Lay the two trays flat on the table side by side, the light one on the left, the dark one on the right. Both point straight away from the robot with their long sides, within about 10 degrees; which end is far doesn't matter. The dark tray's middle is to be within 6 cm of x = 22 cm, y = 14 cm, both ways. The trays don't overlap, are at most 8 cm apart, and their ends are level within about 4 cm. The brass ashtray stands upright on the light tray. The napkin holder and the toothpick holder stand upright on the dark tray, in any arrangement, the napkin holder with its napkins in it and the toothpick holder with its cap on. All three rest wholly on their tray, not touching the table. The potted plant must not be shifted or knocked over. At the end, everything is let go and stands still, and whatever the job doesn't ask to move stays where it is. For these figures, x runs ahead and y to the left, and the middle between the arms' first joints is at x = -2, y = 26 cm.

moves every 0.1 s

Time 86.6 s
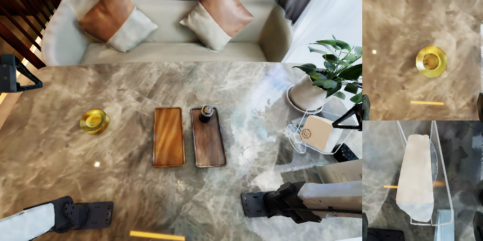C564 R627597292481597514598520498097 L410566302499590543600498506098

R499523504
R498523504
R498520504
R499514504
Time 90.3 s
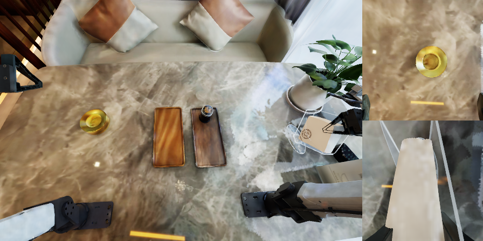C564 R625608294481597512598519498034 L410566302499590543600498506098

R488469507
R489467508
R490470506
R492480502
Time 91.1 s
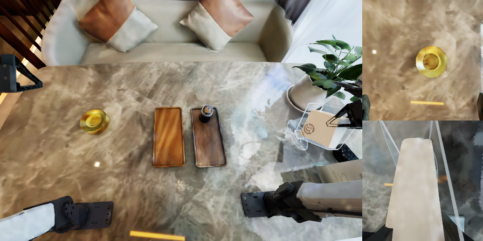C564 R621600295481597511598520498034 L410566302499590543600498506098

R500492503
R500493503
R499495502
R498497502
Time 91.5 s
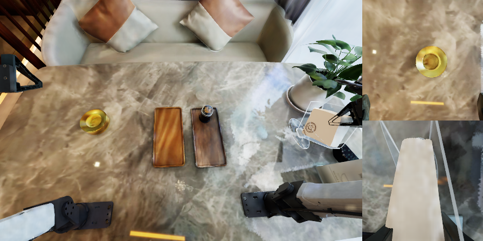C564 R622598296481597513598519498034 L410566302499590543600498506098

R499498501
hold
hold
hold
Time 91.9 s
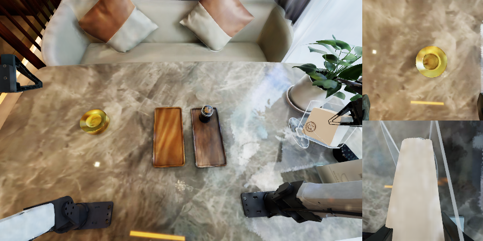C564 R621598296481597513598520498034 L410566302499590543600498506098

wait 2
R491500498
R482500495
R468501491
R459504488
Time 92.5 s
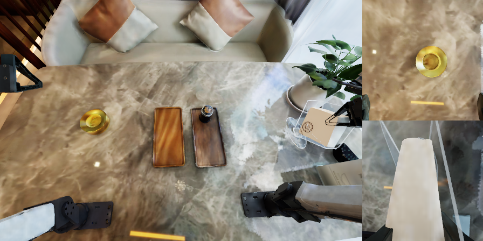C564 R617596295482597515598518499034 L410566302499590543600498506098

R462506489
R463506490498502501490
R463507490498503501490
R460508488498503501490
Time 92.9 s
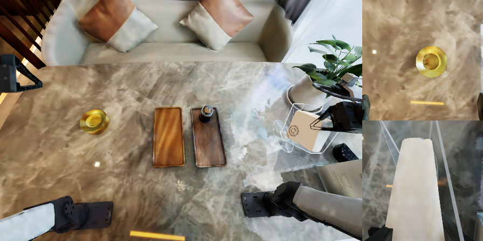C564 R601595291482597515598519501034 L410566302499590543600498506098

R474507492498504501490
R475507492498504500490
R471508492497504501490
R462510489497503501490
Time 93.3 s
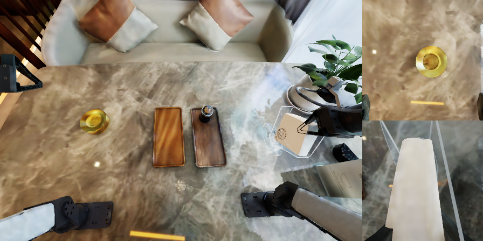C564 R592595288481597515598519501034 L410566302499590543600498506098

R474507492498504500490
R476507492497505500490
R473508492497506499490
R464510489496504499490
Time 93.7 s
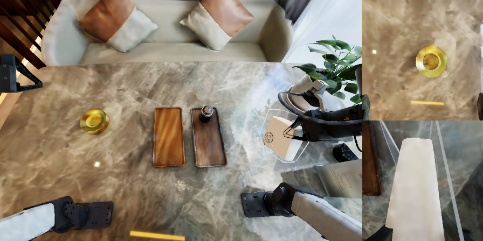C564 R578595284479597515598521503034 L410566302499590543600498506098

R477509493497505498490
R480508495498507497490
R478509496497508497490
R468509494498506496490
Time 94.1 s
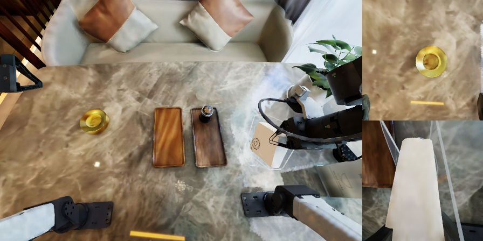C564 R567595279478597512598522504034 L410566302499590543600498506098

R465508499499507497490
R465508506500510496490
R465508513501511496490
R464508521502511496490
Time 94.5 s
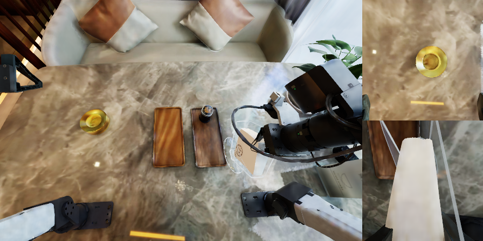C564 R553596275479597508598521505034 L410566302499590543600498506098

R463506529503511497490
R461502535505510497490
R460502537507509498490
R462504536507507499490
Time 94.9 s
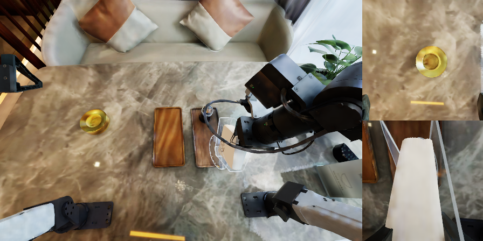C564 R542596279481598506598519501034 L410566302499590543600498506098

R472505531507506499490
R481510527507506498490
R486514523507505498490
R491513520507503498490
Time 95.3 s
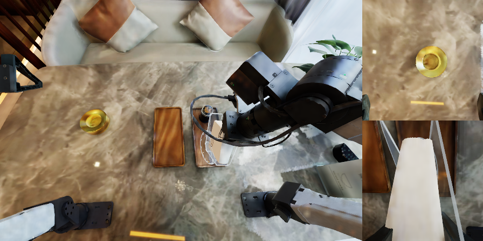C564 R534598284480598508598521497034 L410566302499590543600498506098

R494517518506503497490
R498520515505502496490
R499523513504502496490
R500520513504502496490
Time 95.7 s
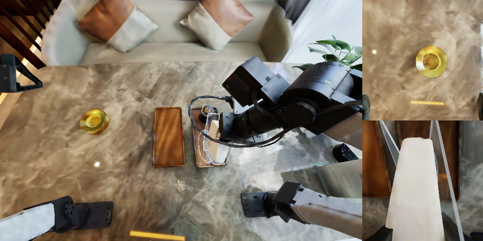C564 R533601284479597509598521497034 L410566302499590543600498506098

R499518514505502496490
R499517514505501497490
R500519513505501496490
R501520512504501496490
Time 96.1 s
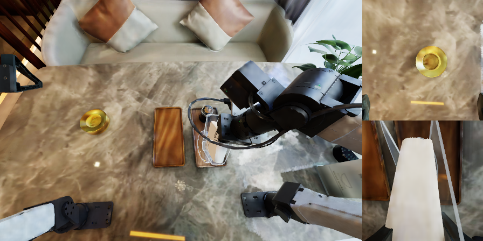C564 R533603285479597509598521496034 L410566302499590543600498506098

R501517512504501496490
R500514513505501497490
R500512513505501497490
R501512512504501496490
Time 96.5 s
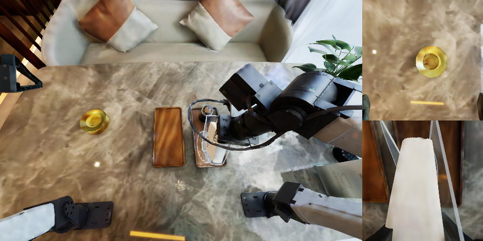C564 R533604285479597510598521496034 L410566302499590543600498506098

R501511511504501496490
R501511511504501496490
R501509510504501497490
R501505507503501498490
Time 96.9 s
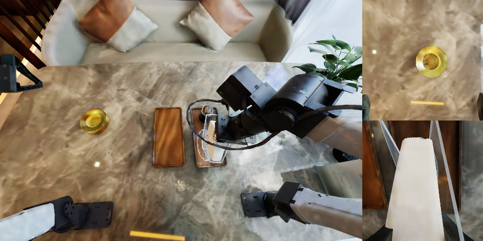C564 R533607287481597512598519496034 L410566302499590543600498506098

R501503504
R501502501
hold
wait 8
R501501500500500499540 L500509502497500500500
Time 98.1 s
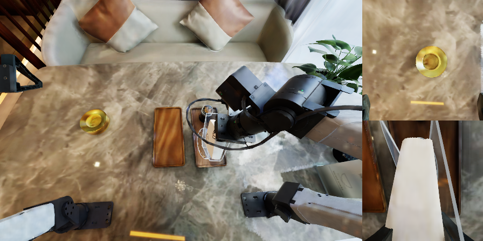C564 R533607288482597514598519496037 L410566302499590543600498506098

R501501500500500499540 L499517504495500500500
R501501500499500499534 L498531507491500500488
L497543510487500500488
R499498499 L497538510489500501493
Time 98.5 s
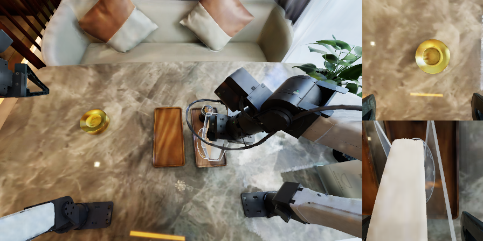C564 R533608288483598514598517496074 L410575303500594534600498506087

R500490497 L497538511489500501490
R502484497 L497538511489500501490
R502479497 L498540511488500501495
R503473496 L498545511487500501490
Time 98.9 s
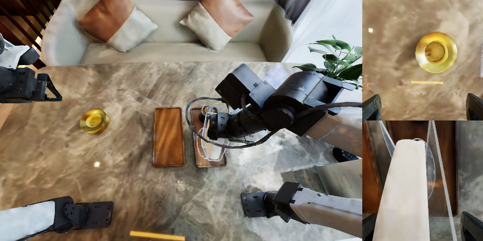C564 R533605288483598514598517496074 L409587306500597523600498506075

R505469494 L498546510487500501490
R506468493 L497543509487500501494
R508464491 L497544510487500501492
R511461490 L497545509486500501492
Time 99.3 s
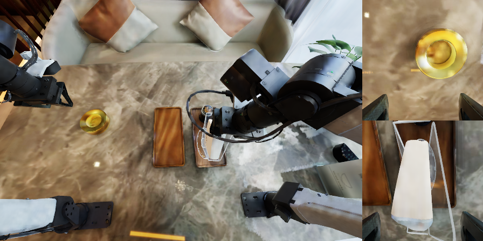C564 R534597288483598514598518496074 L409600309501600510600498505063

R510467490 L499536505489500501495
R520470492500499500500 L500530503490500501495
R530474494500498499500 L500525501491500502500
R541480500502498498500 L500518500493500501500
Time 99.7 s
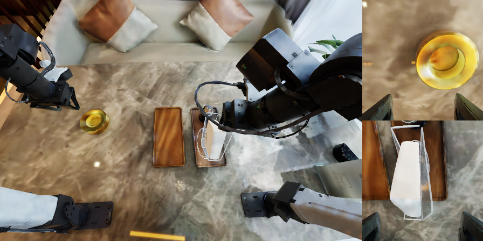C564 R539589288484597515598517494074 L408609312501600502600499505057

R545487503503496497500 L500513498495500501500
R544494503503494497500 L500506497497499501500
R540506505504492495500 L500504496497499501500
R536517507505491493500 L501504495497500501500
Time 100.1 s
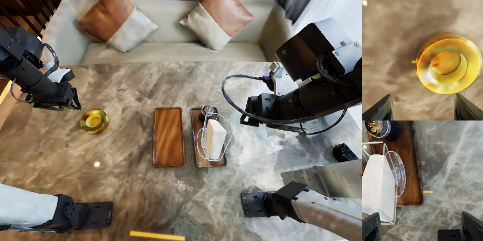C564 R554588291488598518599513494074 L408610312500600501600500505057

R532521510507491493500 L501504495497500501500
R525519515510492494500 L501504495497500500500
R519515517511492495500 L501503495497500500500
R513512516511493495500 L501503496
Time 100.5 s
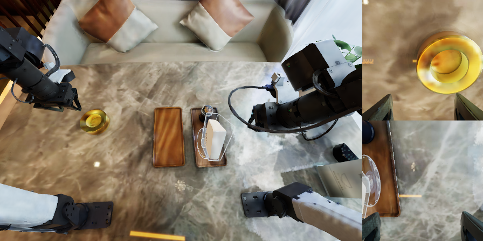C564 R562596292494598521600507499074 L408610312500600500600500505056

R511509515510494496500 L501503496
R509506513509496497500 L501502497
R507502510507497498500 L500501498
R506501509506498499500
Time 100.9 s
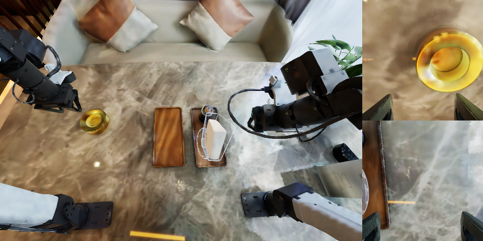C564 R565600296497596527600502503074 L408611311500600498600500505056

R505501507505498499500
R506503506505498499500
R506503506505498499500
R507502506505498499500
